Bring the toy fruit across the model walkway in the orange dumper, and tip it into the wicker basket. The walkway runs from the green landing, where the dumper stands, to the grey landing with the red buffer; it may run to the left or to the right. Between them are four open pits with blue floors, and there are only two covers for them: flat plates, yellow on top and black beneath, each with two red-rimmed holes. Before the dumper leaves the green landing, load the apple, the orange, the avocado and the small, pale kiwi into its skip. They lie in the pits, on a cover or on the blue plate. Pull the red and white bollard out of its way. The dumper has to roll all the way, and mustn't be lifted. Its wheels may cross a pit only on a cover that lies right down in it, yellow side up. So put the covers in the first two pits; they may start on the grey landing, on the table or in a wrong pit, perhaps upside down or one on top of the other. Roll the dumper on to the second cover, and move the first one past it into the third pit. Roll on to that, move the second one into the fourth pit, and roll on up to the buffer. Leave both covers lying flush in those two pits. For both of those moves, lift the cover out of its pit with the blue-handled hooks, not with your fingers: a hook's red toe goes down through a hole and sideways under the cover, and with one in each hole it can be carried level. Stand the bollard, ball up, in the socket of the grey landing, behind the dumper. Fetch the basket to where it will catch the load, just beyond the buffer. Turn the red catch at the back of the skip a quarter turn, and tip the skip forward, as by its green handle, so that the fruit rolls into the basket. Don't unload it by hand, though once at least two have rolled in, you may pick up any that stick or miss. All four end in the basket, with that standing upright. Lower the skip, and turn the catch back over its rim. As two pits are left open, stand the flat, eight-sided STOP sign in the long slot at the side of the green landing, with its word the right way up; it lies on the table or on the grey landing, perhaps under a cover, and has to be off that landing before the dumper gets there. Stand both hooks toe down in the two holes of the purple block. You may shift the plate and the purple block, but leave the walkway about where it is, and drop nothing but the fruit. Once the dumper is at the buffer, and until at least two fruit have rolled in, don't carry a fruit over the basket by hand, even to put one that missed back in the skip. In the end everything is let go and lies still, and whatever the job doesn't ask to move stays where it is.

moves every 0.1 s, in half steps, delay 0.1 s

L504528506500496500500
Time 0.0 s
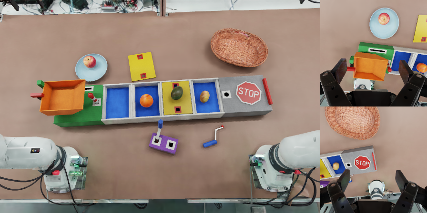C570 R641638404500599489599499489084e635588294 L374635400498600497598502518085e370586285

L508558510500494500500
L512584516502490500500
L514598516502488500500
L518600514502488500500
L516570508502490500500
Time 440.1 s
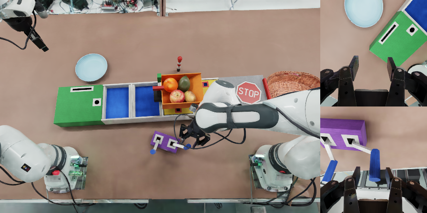C570 R527721285471581449593513467050e620586270 L373661378501600500566499425050e352587261

R561414563504498496478
R581440562504498494479
R595466558504500492495
R603488552504498490500
R611502549504498490500
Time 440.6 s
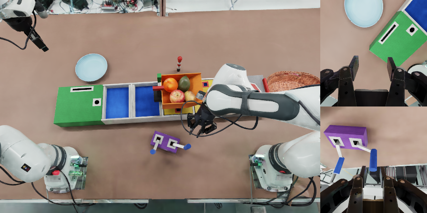C570 R536713296471581450593513467027e626586264 L373661378501600500566499425050e352587261

R615506547504496490500
R615504547504496490500
R615502547504496490500
R613502547504496490500
R611502547504496490500
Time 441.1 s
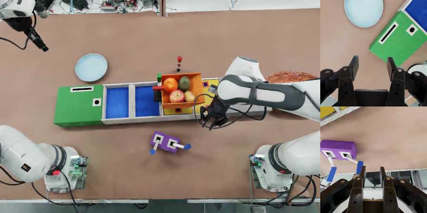C570 R552717305474582450594510468027e627586264 L373661378501600500566499425050e352587261

R611502545504496490500
R613500545504498490500
R611500543502498490500
R613502543502496490500
R611502543502496492500
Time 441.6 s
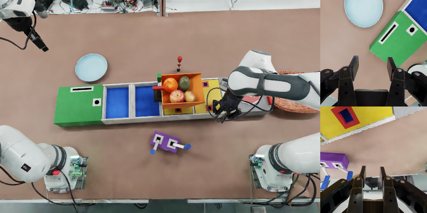C570 R568720315477584451595508469027e628586266 L373661378501600500566499425050e352587261

R609504542502496492500
R609506540500496490500
R609508540498496490500
R605510540498496490500
R603512540496498490500
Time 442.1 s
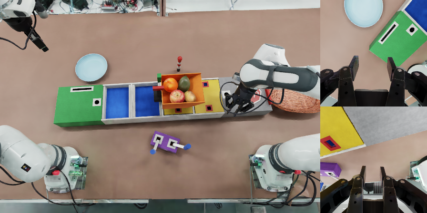C570 R585722323480586453595506470027e628585268 L373661378501600500566499425050e352587261

R597514538496498492500
R587512538496498492500
R573510536496496492500
R555504531496496494500
R547504529496496494500
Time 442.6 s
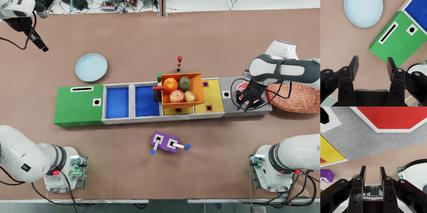C570 R598725328482586453595504470027e629585272 L373661378501600500566499425050e352587261

R543502525498496494500
R545502523498498492500
R543500523498498492500
R542500521498498494500
R542500521498498494500
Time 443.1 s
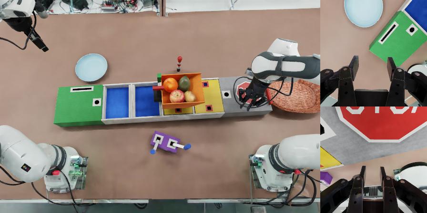C570 R601726331483586453596503471027e629585275 L373661378501600500566499425050e352587261

R542500521498498494500
R542500519498498494500
R536500517498498494500
R530498515498496494500
R526498513498496494500
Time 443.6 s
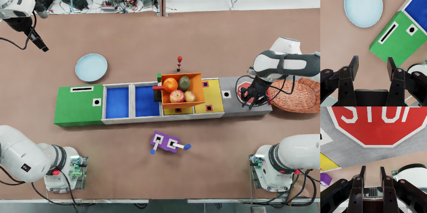C570 R604726332483586453596503471027e629585277 L373661378501600500566499425050e352587261

R526496511498496494500
R524496511498498494500
R524496509498498494500
R524496509498498494500
R524496509498498494500
R524496509498498494500
R524496509498498494500
R520496508
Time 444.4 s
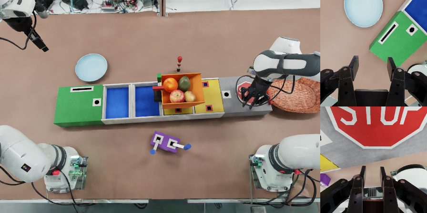C570 R605726333485587453596502472027e629585277 L373661378501600500566499425050e352587261

R514496504
R508496500
R504496498
R502496496
R502496496
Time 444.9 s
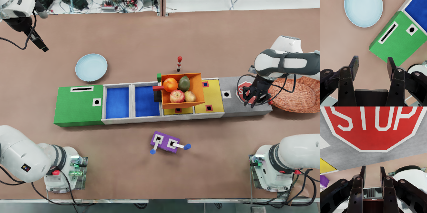C570 R607727334486587453596501472027e630586278 L373661378501600500566499425050e352587261

R502496496
R502496496
R502496496
R502496496
R500496498
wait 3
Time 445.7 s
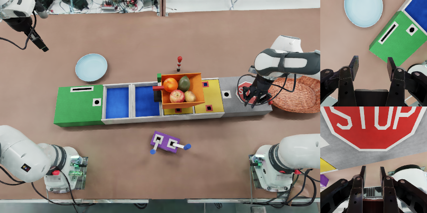C570 R607726334486587452596500472027e630586279 L373661378501600500566499425050e352587261

R500512498
R500524498
R498532498
R498534500
R498532502
R498528502
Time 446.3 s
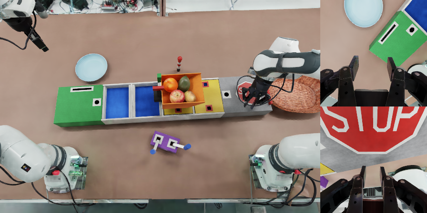C570 R607730333486586451596499472027e630586282 L373661378501600500566499425050e352587261

R498524502
R498522502
R496522502
R496522502
R496518502
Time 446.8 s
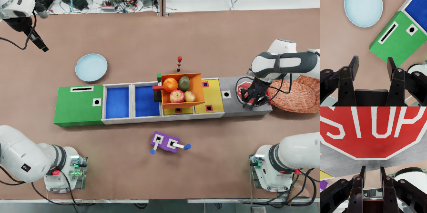C570 R607733333486586450596499471027e629586285 L373661378501600500566499425050e352587261

R496514502
R496510502
R496508502
R496506500
R496506500
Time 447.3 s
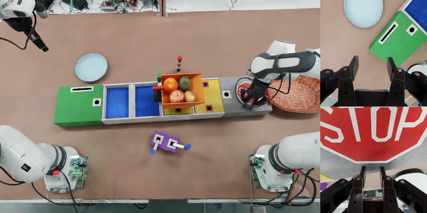C570 R607734334486586450596499471027e629587286 L373661378501600500566499425050e352587261

R496506500
R496506500
R496506500
R496506500
R496506500
R496506500
R496506500
R496506500
R496506500
R496506500
R496506500
R496506500
R496502502
R496500502
R498500508
R500500512
R502500518
R504500520
R506502520
R507504522
R508504516
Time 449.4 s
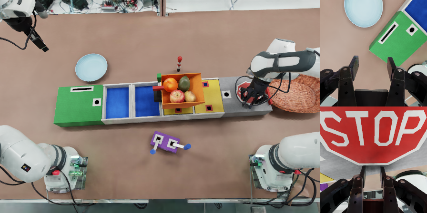C570 R607733336486587452596499471027e629587287 L373661378501600500566499425050e352587261

R506504512
R506504508
R506502506
R506502504
R506502504
R506502504
R506502504
R506502504
R504502504
R504502504
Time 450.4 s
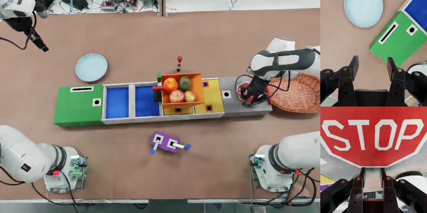C570 R608734338486586452596499471027e630587289 L373661378501600500566499425050e352587261

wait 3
R504502502500496502500
R506502504500492502500
R514502510500480500500
R522502514500472500500
R526502517498464500500
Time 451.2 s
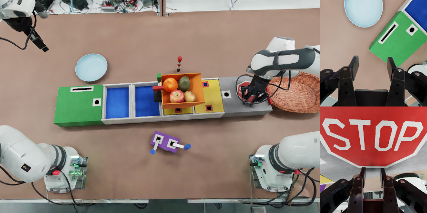C570 R610734339490587452598500479027e630587290 L373661378501600500566499425050e352587261

R526502519498460500500
R526502521496460500500
R522502520496460500500
R515502524496466500500
R507502526498472502500
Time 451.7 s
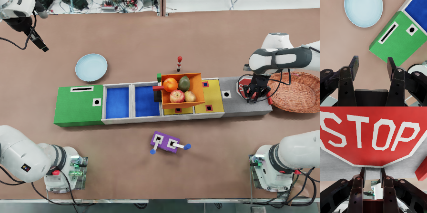C570 R616734344502587450600499504027e630588294 L373661378501600500566499425050e352587261

R501502530498478502500
R499502532498480500500
R493502536498488500500
R487502536498494500500
R500500500500500500500
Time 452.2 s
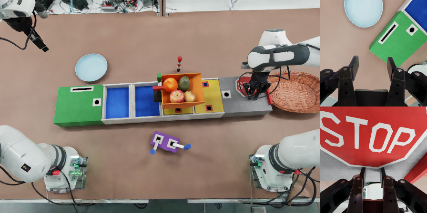C570 R618734348506587450599500512027e629589297 L373661378501600500566499425050e352587261

R500500500
R500500490
R500500490
R498498494
R496498498
R492498508500506500500
R486498518500508500500
R481498524500508500500
R477498525500510500500
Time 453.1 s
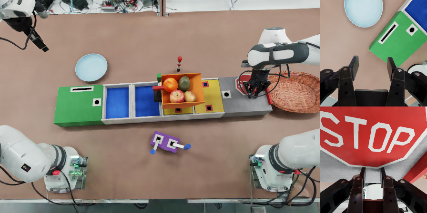C570 R618734350506587451599500512027e630590299 L373661378501600500566499425050e352587261

R476500521498510500500
R476500519498510500500
R474500517498512500500
R472500519498512500500
R472500515500512500500
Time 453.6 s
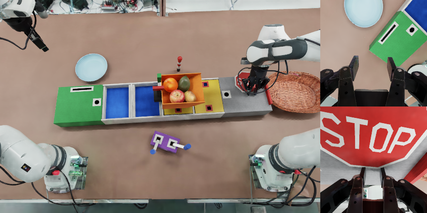C570 R617734354506587450599500510027e630591302 L373661378501600500566499425050e352587261

R474500511500510500500
R476500505500510502500
R476500501500508502500
R476500501500508502500
R476500499500508502500
R476500499500508502500
R476500499500508502500
R476500499500508502500
R476500499500508502500
R478500500500508502500
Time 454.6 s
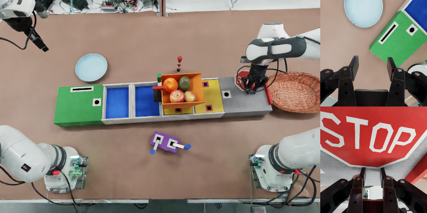C570 R616734356505587450600499508027e630592303 L373661378501600500566499425050e352587261

R480500500
R484500498
R488500498
R490500496
R490500496
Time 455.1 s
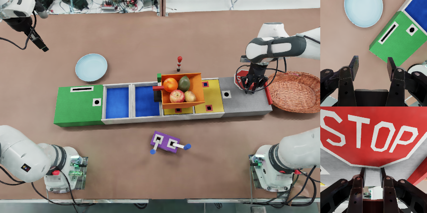C570 R614734356502587450600500505027e630592304 L373661378501600500566499425050e352587261

R492500496
R492500496
R492500496
R492500496
R492500496
R492500496
R492500496
R496500498
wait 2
R504500498
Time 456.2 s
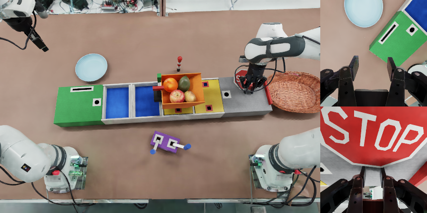C570 R613734356503587450600500506027e629592303 L373661378501600500566499425050e352587261

R504500498
R504500498
R504500498
R504500498
R504500498
R504500498
R504474498
R504450498
R504426502498504496522
R504402508498510492522
R504400520498522484521
R503406528498532478508
R503418534497540474500
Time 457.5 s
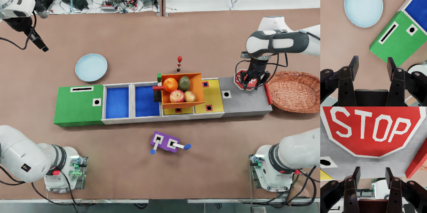C570 R613724358503585448600494496049e629591302 L373661378501600500566499425050e352587261

R505426536495544472500
R507436542493544470500
R509446546491544468500
R509462554491544468500
R511476562489544468500
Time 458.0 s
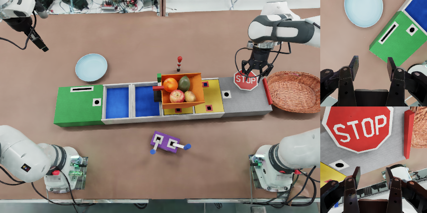C570 R611714365502583445592477468049e629592304 L373661378501600500566499425050e352587261

R513486566489544466500
R514488568489542464500
R514490570489540462500
R516488570489540462500
R516492568489538460500
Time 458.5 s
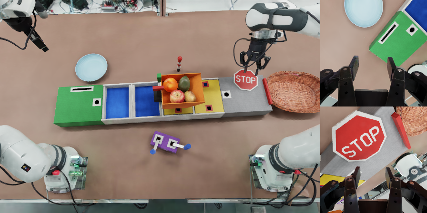C570 R610714375500580439572458445049e629598315 L373661378501600500566499425050e352587261

R519496566489538458500
R521506560491538458500
R523516557491538456500
R523524551491536456500
R523526547491534458500
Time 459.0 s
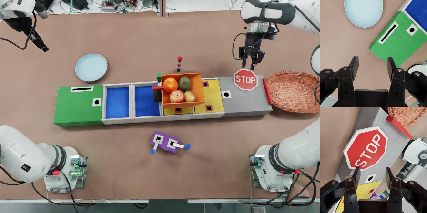C570 R609719384501576435543441432049e627607327 L373661378501600500566499425050e352587261

R523516537493524468500
R523510533493520470500
R523502531495518472500
R521498528495518474500
R521496526496514478500
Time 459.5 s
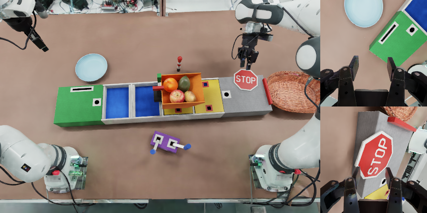C570 R609726389502573431521433429049e625615334 L373661378501600500566499425050e352587261

R520490520496510482500
R520490518496508484500
R518490518496510484500
R518492520496510484500
R518492520496510484500
